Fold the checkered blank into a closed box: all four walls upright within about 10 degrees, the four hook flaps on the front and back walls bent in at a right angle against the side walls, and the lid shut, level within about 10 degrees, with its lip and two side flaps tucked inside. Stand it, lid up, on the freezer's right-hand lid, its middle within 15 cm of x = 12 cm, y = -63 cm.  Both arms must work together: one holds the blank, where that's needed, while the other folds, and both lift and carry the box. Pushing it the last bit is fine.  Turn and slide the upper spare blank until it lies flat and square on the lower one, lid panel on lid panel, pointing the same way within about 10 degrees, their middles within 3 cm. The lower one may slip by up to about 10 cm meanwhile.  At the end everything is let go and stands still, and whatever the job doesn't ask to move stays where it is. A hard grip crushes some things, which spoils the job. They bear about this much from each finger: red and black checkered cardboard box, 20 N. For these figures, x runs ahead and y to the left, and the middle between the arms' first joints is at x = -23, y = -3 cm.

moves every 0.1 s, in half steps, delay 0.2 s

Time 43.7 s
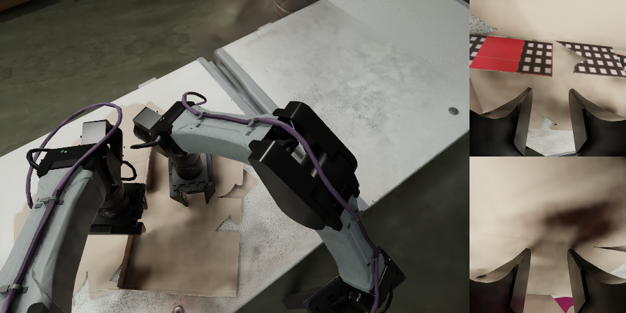C562 R477672310500600498599500516043 L451658297483599499496500600043

R501508503 L468502508502498508500
R501508503 L472502505502500505500
R501508503 L470502504
R501508503 L466502504
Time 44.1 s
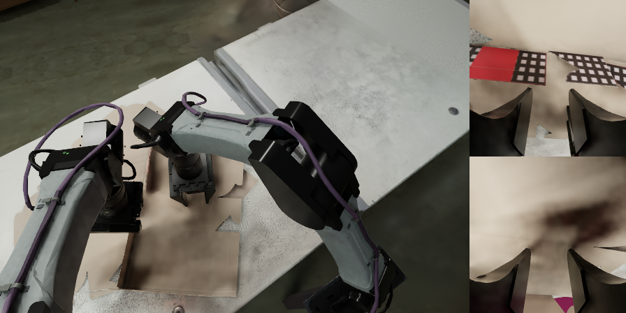C562 R477672310500600498599500516043 L449659298478598501494497600043

R501508503 L469502503
R501508503 L475502504
R501508503 L479502504
R501508503 L482502504
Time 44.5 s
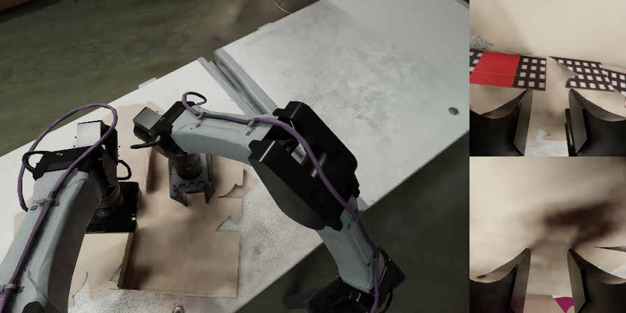C562 R477672310500600498599500516043 L447659298478598501493497600043

R501508503 L481502505
R501508503 L481502505
R501508503 L484502505
R501508503 L488502505
R501508503 L493502505
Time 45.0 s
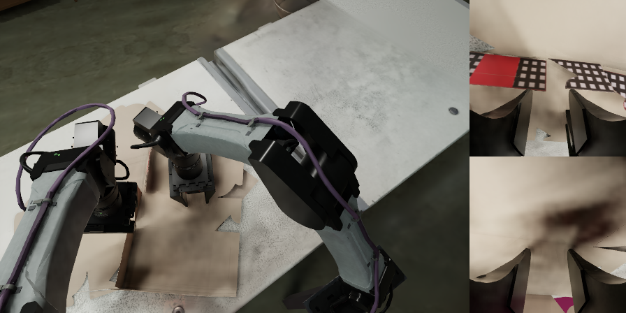C562 R477672310500600498599500516043 L446659298478597501494497600043

R501508503 L497502505
R501508503 L499504502
R501508503 L500508500
R501508503 L501508498
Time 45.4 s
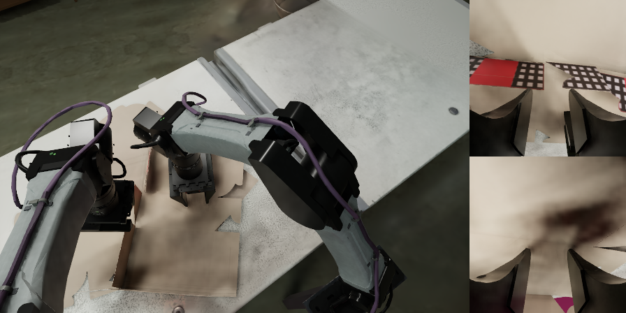C562 R477672310500600498599500516043 L444658299476597503495496600043

R501508503 L502508497
R501508503 L502508497
R501508503 L501506498
R501508503 L501506498
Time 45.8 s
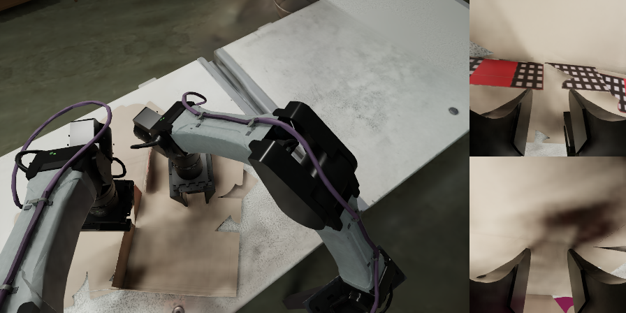C562 R477672310500600498599500516043 L444658299476597502495496600043

R501508503 L501506498
R501508503 L502506497
R501508503 L502506497
R501508503 L504504497
R501508503 L503500499
R501508503 L503496499
R501508503 L503496499
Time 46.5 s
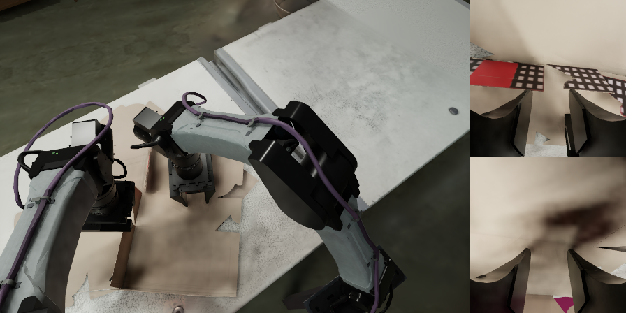C562 R477672310500600498599500516043 L444660299476597501495497600043

R501508503 L503496499
R501508503 L503496499
R501508503 L505472498
R501508503 L510448499
R501508503 L482450499500500488500
R501508503 L451460498499500477500
R501508503 L434480491497500469500
R501508503 L434508466499510469500
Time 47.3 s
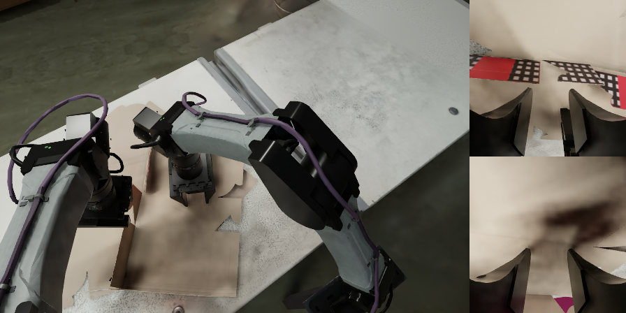C562 R477672310500600498599500516043 L442655301478597503494495600043

R501508503 L455526445505522471500
R501508503 L469528437513530473500
R501508503 L482506462520526481500
R501508503 L475482475532524488500
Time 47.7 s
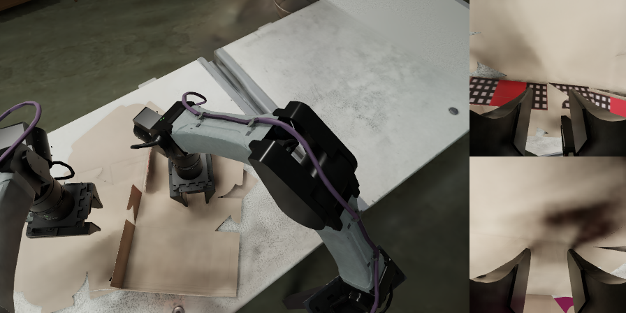C562 R477672310500600498599500516043 L429658294490600501492498600043

R501508503 L471476474538524494500
R501508503 L472484457537524491500
R501508503 L472488443535518494500
R501508503 L480490441535516499500
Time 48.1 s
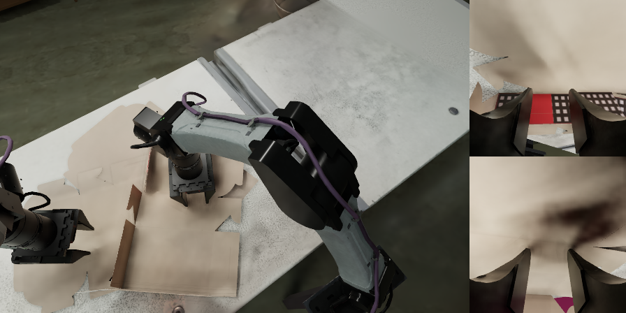C562 R477672310500600498599500516043 L424661284499600508499492600043

R501508503 L493488439536514502500
R501508503 L496480466533514502500
R501508503 L492482466532512504500
R501508503 L492486461532512504500
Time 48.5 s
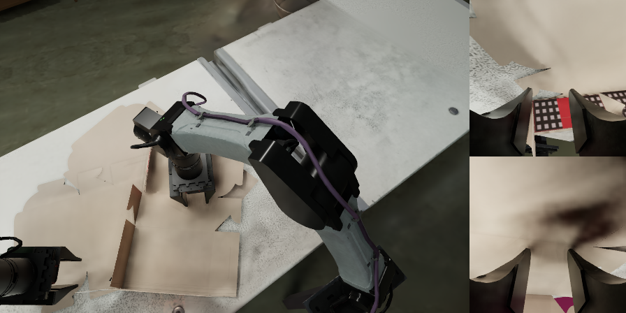C562 R477672310500600498599500516043 L421663269503598517500483598043

R501508503 L495492440530510503500
R501508503 L502492435528510504500
R501508503 L509492439528510507500
R501508503 L511490465524512506500
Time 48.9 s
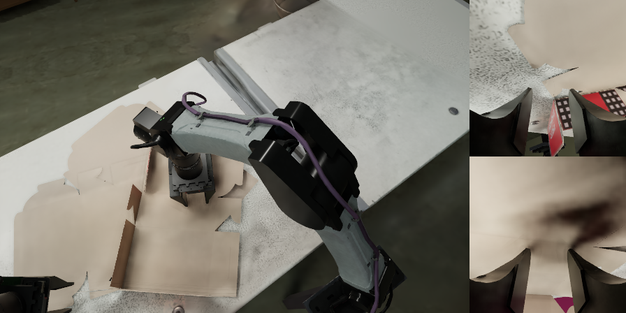C562 R477672310500600498599500516043 L419664258504597526500474597043

R501508503 L538488494520512505500
R501508503 L561486518518512505500
R501508503 L556486520516510504500
R501508503 L530482549514506503500
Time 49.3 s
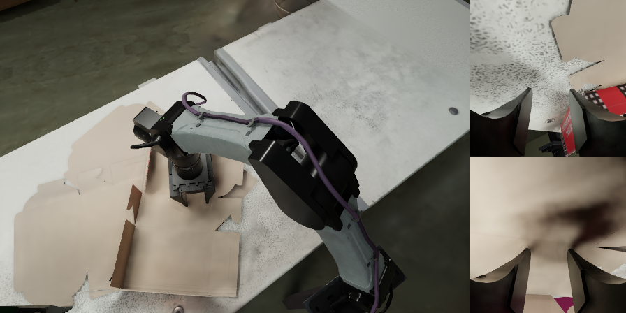C562 R477672310500600498599500516043 L422665250503595531501469595043

R501508503 L498484572512502502500
R501508503 L503488593511506497500
R501508503 L506488600509510496500
R501508503 L506488575509506496500
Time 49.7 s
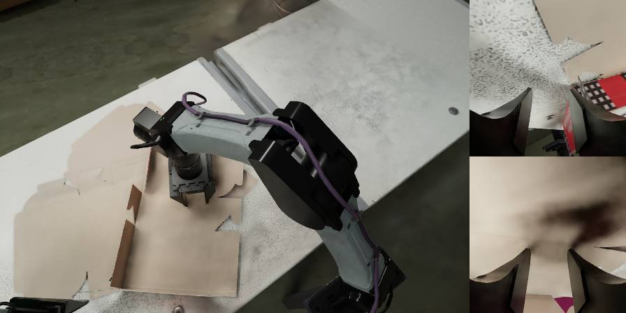C562 R477672310500600498599500516043 L428665254504594533506467594043

R501508503 L519486561507506495500
R501508503 L527486550508506493500
R501508503 L535488552507510492500
R501508503 L529488542507506492500
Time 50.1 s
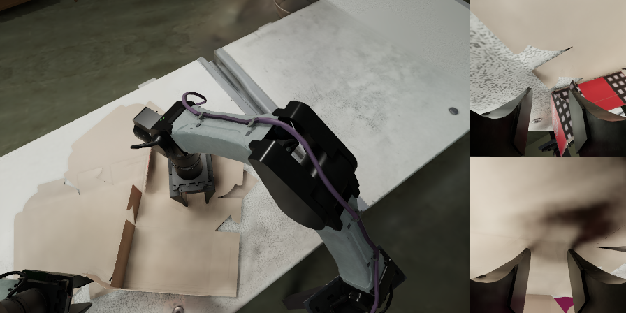C562 R477672310500600498599500516043 L429665264507594533511467594043

R501508503 L527488533507506492500
R501508503 L528488527507504492500
R501508503 L529488526507506492500
R501508503 L532488525505506491500
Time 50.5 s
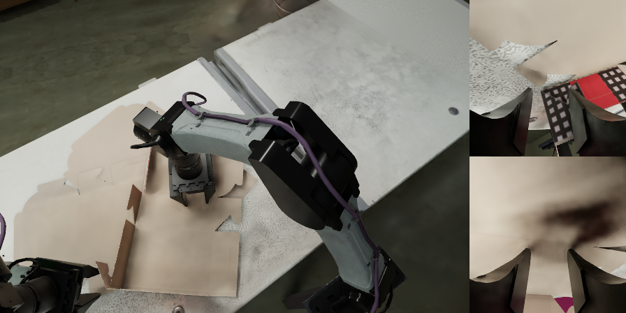C562 R477672310500600498599500516043 L433665267509594532514467593043

R501508503 L529488523505504491500
R501508503 L529488521505504491500
R501508503 L529488518508504490500
R501508503 L527488517507504492500
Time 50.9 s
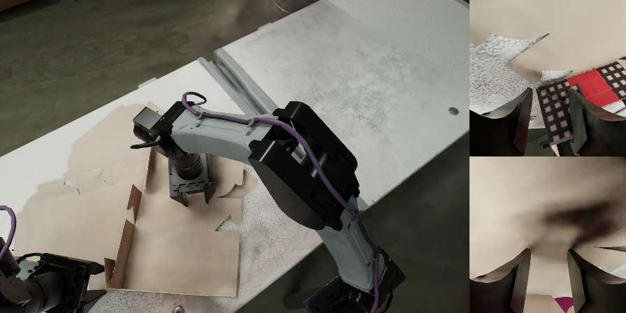C562 R477672310500600498599500516043 L436665269511594532517467593043

R501508503 L523488515507502492500
R501508503 L520488513505502491500
R501508503 L518488512507502492500
R501508503 L516488512507502492500
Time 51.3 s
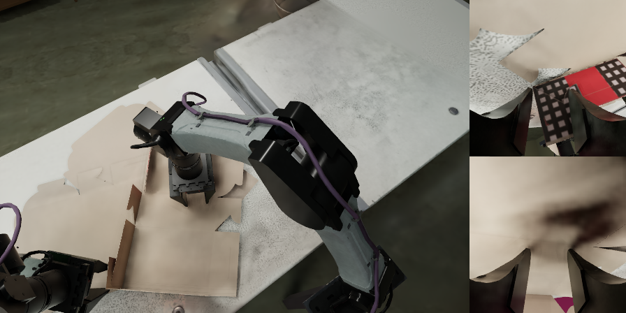C562 R477672310500600498599500516043 L437665269512594532517466593043

R501508503 L516488513507502492500
R501508503 L515490511504500493500
R501508503 L511492509
R501508503 L506494506
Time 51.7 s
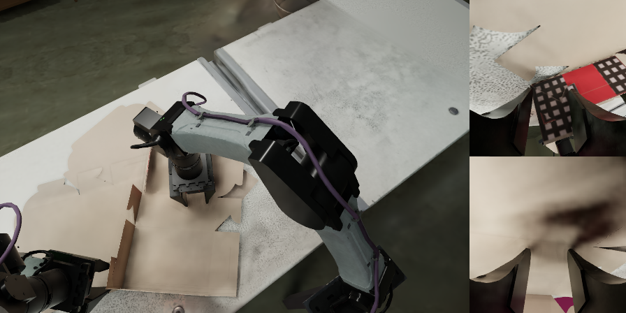C562 R477672310500600498599500516043 L438665270514593533517465592043

R501508503 L501494503
R501508503 L499496502
R501508503
R501508503
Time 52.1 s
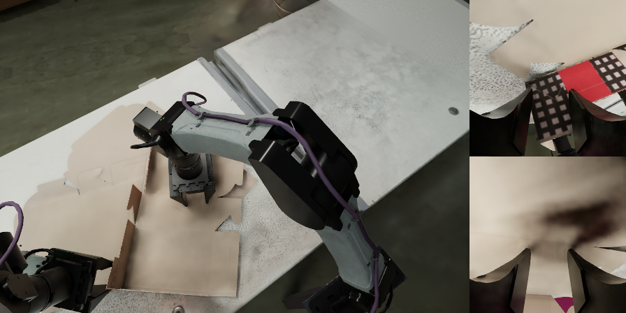C562 R477672310500600498599500516043 L439664271515593534516464592043

R501508503
R501508503
R501506503 L485472498492494510509
R501502503 L472446501483488518509
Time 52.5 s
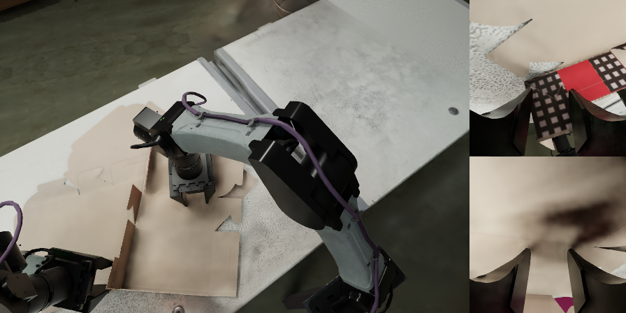C562 R477672310500600498599500516043 L439664271516593534516464592043

L470444500482488520505
R501500503 L485436498476484519500
R501498503 L504434493468480512500
R501496503 L515426497464478512500
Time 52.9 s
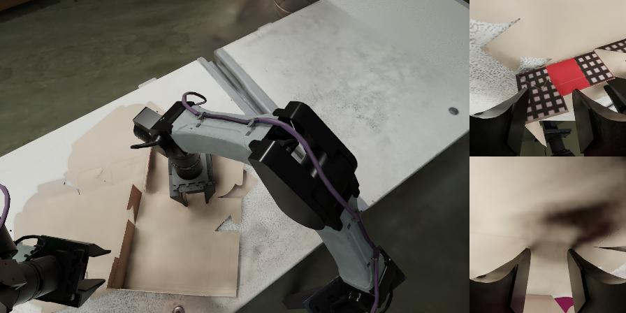C562 R477672310500600498599500516043 L436656274510595531515468593052

R501492503 L536448497462480518500
R501490503 L559482489460480523500
R501490503 L564510481459482525500
R501486503 L559526480464482528500
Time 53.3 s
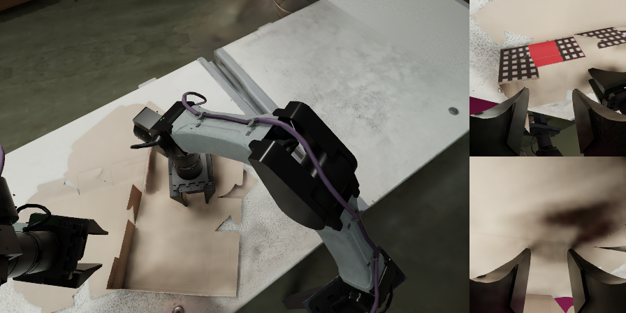C562 R477672310500600498599500516043 L442643279502597523512477597052

R501484503 L546536487469482531500
R501482503 L538542489474484529500
R501480503 L524564486480486523500
R501478503 L506580481488486518500
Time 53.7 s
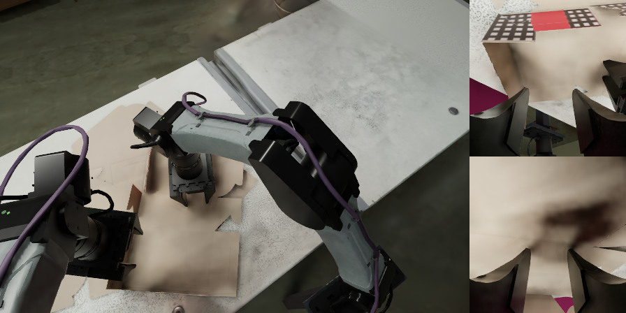C562 R477672310500600498599500516043 L456645279493599509511492599052

R501476503 L500598475489488515500
R501474503 L493608484495492513500
R501472503 L488608498500494512500
R501470503 L481598505502496513500
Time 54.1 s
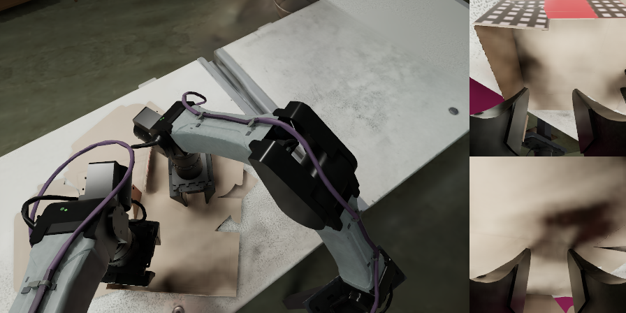C562 R477672310500600498599500516043 L462655276488599501508500600052

R501468503 L480584507503498511500
R501464503 L481572510505498512500
R501462503 L481552505503498511500
R501460503 L481538501500498512500
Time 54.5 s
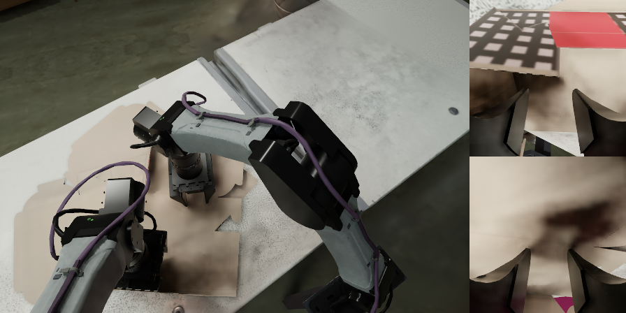C562 R477671310500600498599500516043 L462667275488599500506500600052

R501458503 L482526499499500511500
R501458503 L483524493497500510500
R524458481502504501500 L484524488495500509500
R547458460502508501500 L484524488495500509500
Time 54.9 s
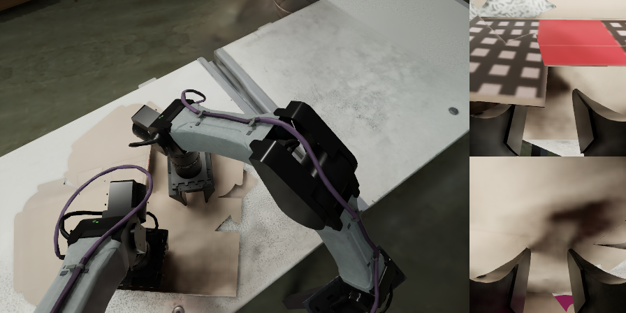C562 R477670310500600498599500516043 L462670277487599503506498600052

R566454443502512501500 L486520488495500509500
R540452461508512507500 L489514491496500507500
R528454465510512510500 L489512491496500507500
R532464463510514510500 L489510491496500507500
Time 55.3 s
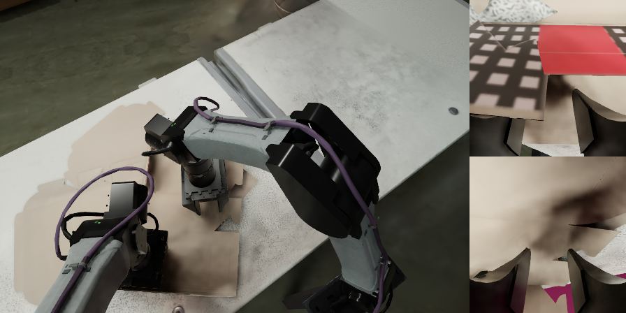C562 R487669303505600495599496513043 L461672277486599503506498600052

R551468450507516508500 L489510491497500505500
R536466465509514509500 L489510491497500505500
R530466466509514509500 L490510492497500505500
R532468463509516509500 L491510491497500505500
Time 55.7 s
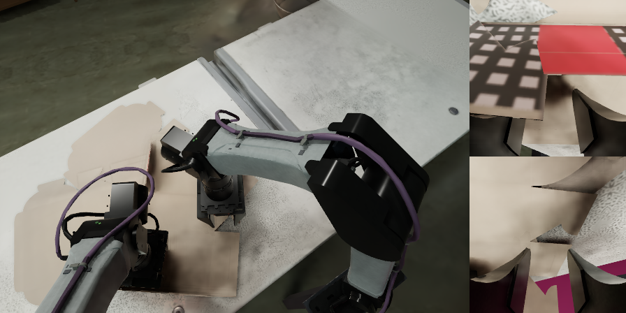C562 R495666295504600496600496507043 L461672277486599503506498600052

R552472449508516507500 L490510490497500505500
R538472461507514508500 L490510490497500505500
R516476454504512509500 L490510490495500504500
R499484440501508507500 L490508490495500504500
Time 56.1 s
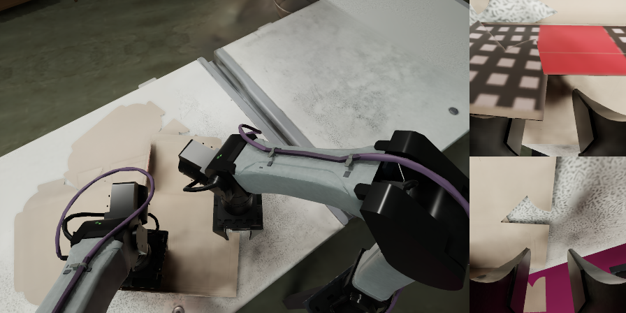C562 R503664288503600497600497501043 L461672277486599503506498600052

R499488419495506504500 L490510490495500504500
R498488414494508506500 L491510491497500505500
R496486413491510509500 L491508491497500505500
R495486410491512509500 L489508491497500505500
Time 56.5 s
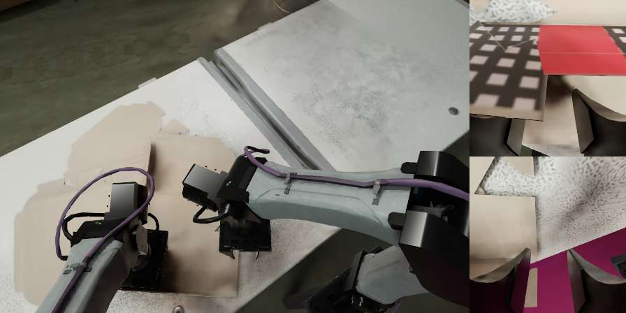C562 R505664277504600496600496500043 L461672277486599503506498600052

R491486422492512510500 L490510490495500504500
R489484434495512509500 L490510490497500505500
R487482458498512508500 L491510491497500505500
R488482473500510509500 L491508491497500505500
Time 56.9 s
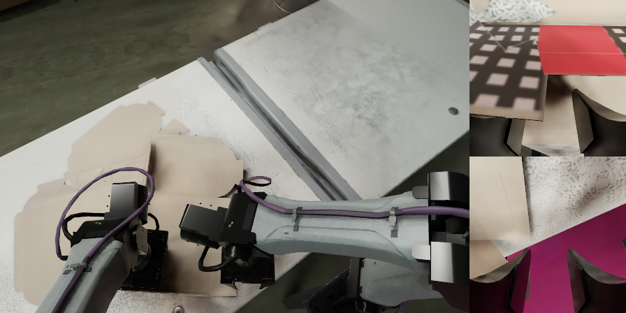C562 R506665264503600492600496500043 L461672277486599503506498600052

R490484485500508509500 L490508490494500506500
R491484491500506509500 L490508490495500504500
R489486524502504522500 L489508491497500505500
R486490554507502533500 L490508492497500505500
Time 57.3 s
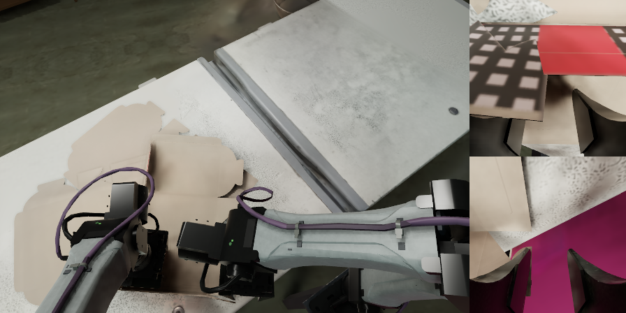C562 R505665260503600492600497497043 L461672277486599503506498600052

R485488556507500533500 L491508491497500505500
R478488563511496538500 L490508492497500505500
R474488559512492541500 L489508491497500505500
R478490561512492541500 L489510491497500505500
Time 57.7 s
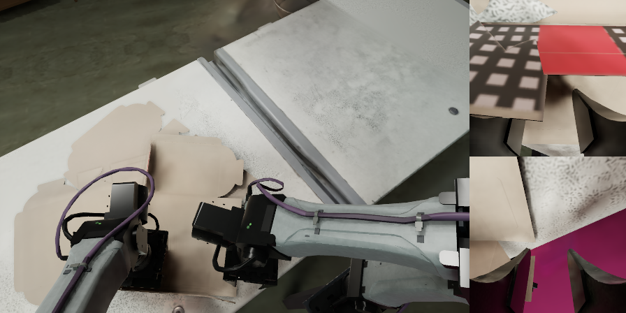C562 R505665266493600494599506492043 L461672277486599503506498600052

R476484544509492533500 L490508490497500505500
R473482535508490530500 L490508490497500505500
R474482531509490528500 L490510490495500504500
R480484535508492527500 L490508490495500504500
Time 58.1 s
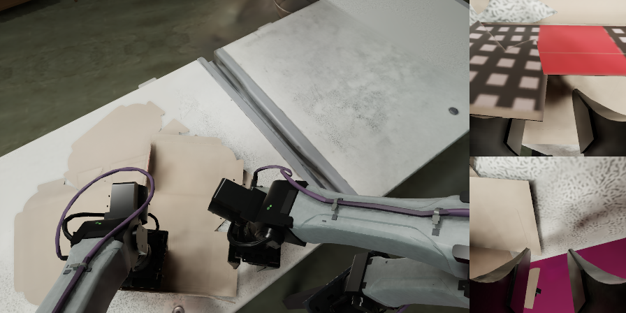C562 R505666274482598497598518492043 L461672277486599503506498600052

R480482532509492525500 L490508490495500504500
R480482528509492525500 L491508491497500505500
R479480525510494524500 L491508491497500505500
R480480523508494523500 L491508491497500505500
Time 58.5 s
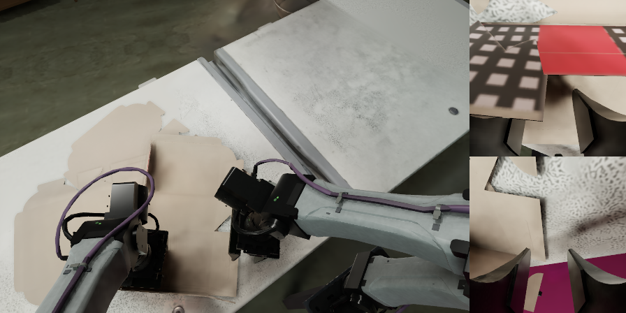C562 R504667278475597498597525494043 L461672277486599503506498600052

R479480525508494523500 L489508491497500505500
R481480522509494521500 L489508491497500505500
R484480516506494517500 L490508490497500505500
R482480511507496516500 L490508490497500505500
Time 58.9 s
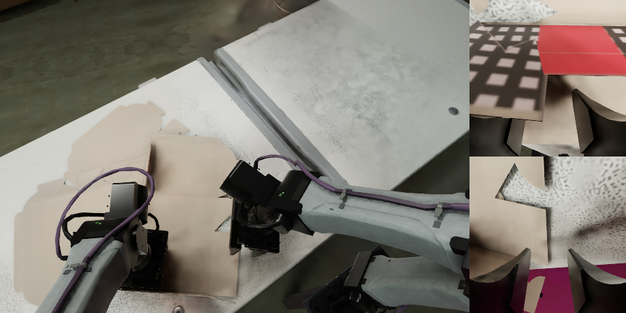C562 R503667281470595500595530494043 L461672277486599503506498600052

R483480509506496515500 L490508490497500505500
R484480507507496513500 L490508490495500504500
R486480508507496513500 L490508490495500504500
R489482508506498510500 L489508491497500505500
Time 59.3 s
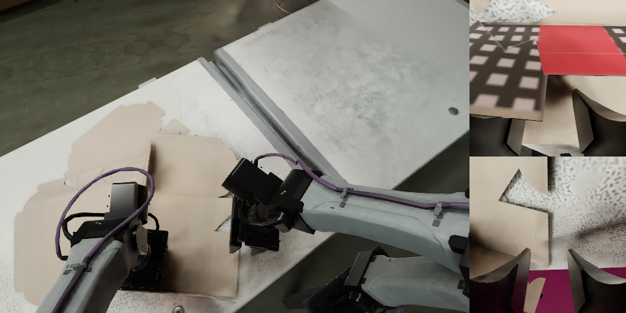C562 R503667282468595500595532495043 L461672277486599503506498600052

R493488505503498506500 L490508492497500505500
R497496501 L491508491497500505500
L490508492497500505500
L489508491497500505500
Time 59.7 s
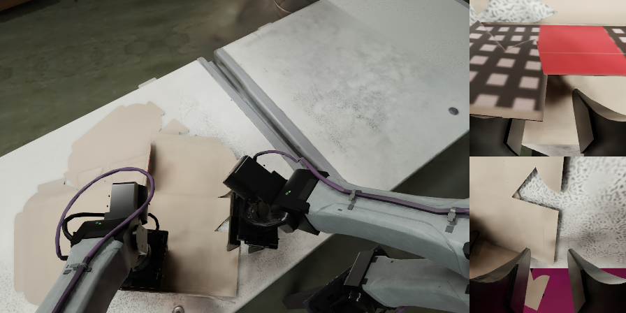C562 R501665283463593502593537498043 L461672277486599503506498600052

R496508503 L490508490497500505500
R495514502 L491508491497500505500
R493520501 L490510490495500504500
R496526500 L490508490495500504500
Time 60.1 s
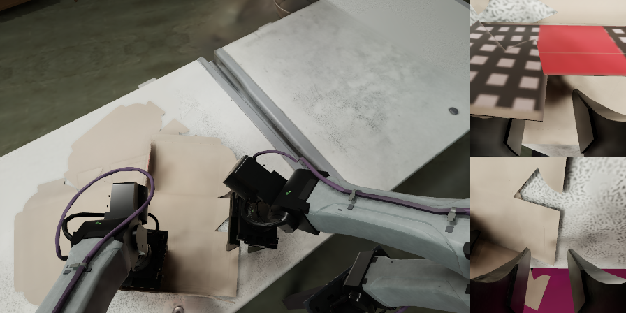C562 R501665283462593502593538498043 L461672277486599503506498600052

R494528499 L490508492497500505500
R494526499 L491508491497500505500
R492524498 L490508492497500505500
R495520497 L490508492497500505500
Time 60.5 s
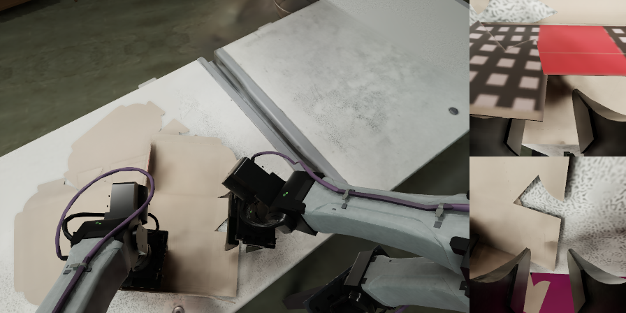C562 R500667283462592502592538498043 L461672277486599503506498600052

R497516496 L489508491497500505500
R500512496 L489508491497500505500
R501512494 L489508491497500505500
R503512495 L491508491497500505500
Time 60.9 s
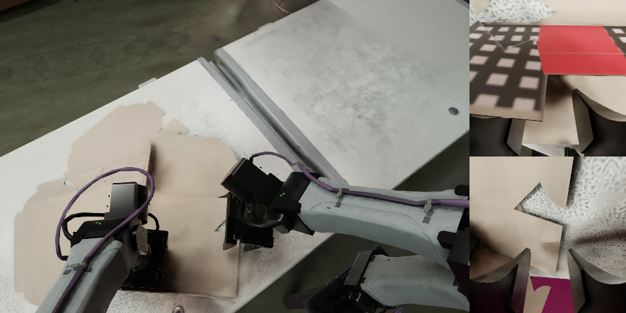C562 R499668284461592503592539498043 L461672277486599503506498600052

R503510495 L491508491497500505500
R502506497 L490508490497500505500
L490508490495500504500
L490508490495500504500
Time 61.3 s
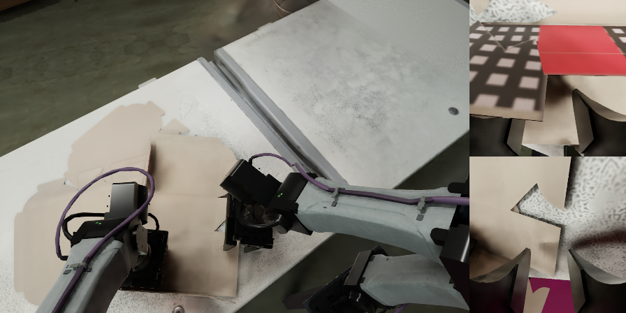C562 R499669283462593502593538498043 L461672277486599503506498600052

L491510491497500505500
R495502502 L491508491497500505500
R490502501 L490508490497500505500
R487500502 L490508490495500504500
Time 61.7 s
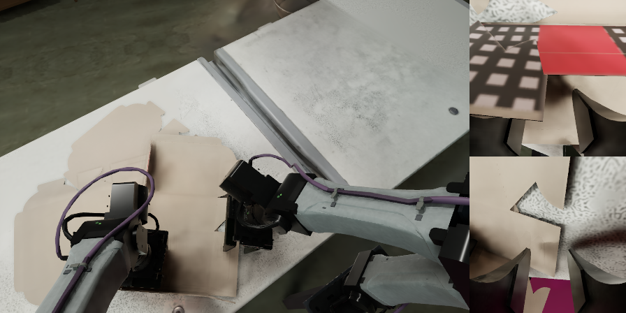C562 R499670283463593501593537497043 L461672277486599503506498600052

R480496507 L490508490495500504500
R476494510 L490508492497500505500
R475492511 L490508492497500505500
R481492510 L490508492497500505500
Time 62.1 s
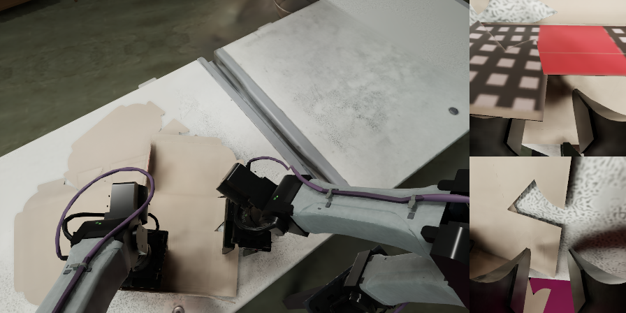C562 R498671282464593500593536497043 L461672277486599503506498600052

R487492511 L489508491497500505500
R489492512 L490508492497500505500
R489492512 L490510490497500505500
R490494510 L490508492497500505500
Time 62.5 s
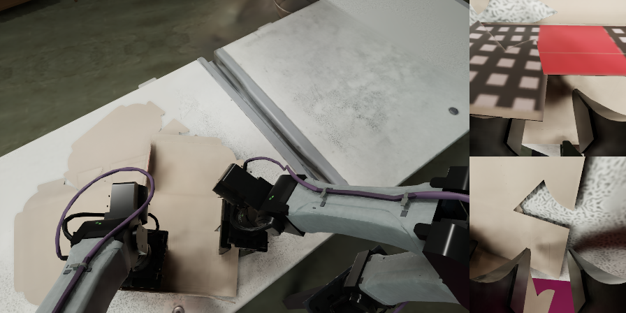C562 R497670282463593500593537497043 L461672277486599503506498600052

R491494511 L490508490495500504500
R493494508 L490508490495500504500
R494494506 L490508492497500505500
R495496504 L491508491497500505500
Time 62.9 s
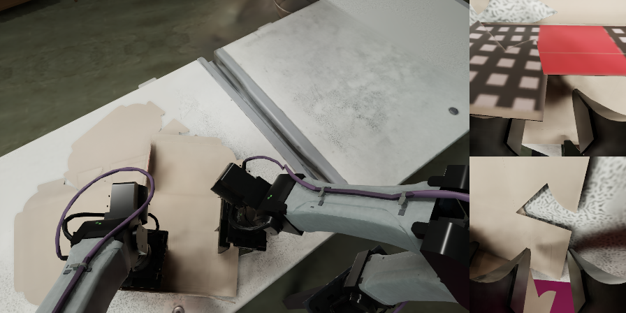C562 R496670283464593501593536497043 L461672277486599503506498600052

R496496503 L490508492497500505500
R496496503 L490508490497500505500
R496496503 L490508490497500505500
R496496503 L491508491497500505500
R496496503 L490508490495500504500
R496496503 L490508490495500504500
R496498503 L490508492497500505500
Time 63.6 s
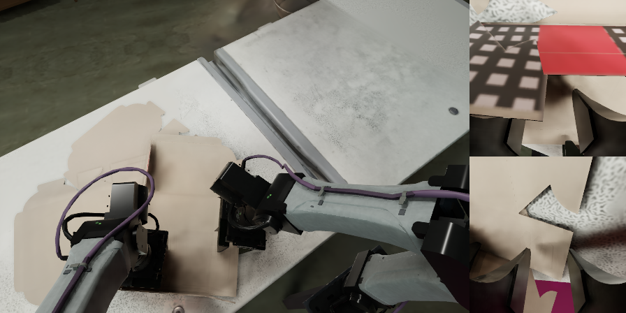C562 R496670283464593501593536497043 L461672277486599503506498600052

R496498503 L491508491497500505500
L490508492497500505500
R496498503 L490508492497500505500
L491508491497500505500
L490508492497500505500
L491508491497500505500
L491508491495500504500
R497490501 L491508491495500504500
R499482502 L491508491497500505500
R499474502 L491508491495500504500
R499466502 L491508491495500504500
R500462500 L491508491495500504500
